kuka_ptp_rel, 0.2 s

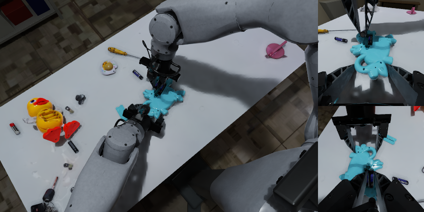R joints 37 -84 -68 -80 84 -7 55, 438 -29 68, -12 34 -93, 94 33 0, 13. L joints -14 -35 41 -115 -79 14 -8, 392 36 12, 28 -66 -70, -92 -39 0, 76. Camera 211 157 747, 23 -20 -95, -66 -75 0

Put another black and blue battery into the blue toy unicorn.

R: PTP_REL {A1 -0.37, A2 -0.03, A3 -0.19, A4 -0.11, A5 -0.13, A6 -0.23, A7 -0.52}
R: GRIP(0.0)
L: GRIP(35.9)
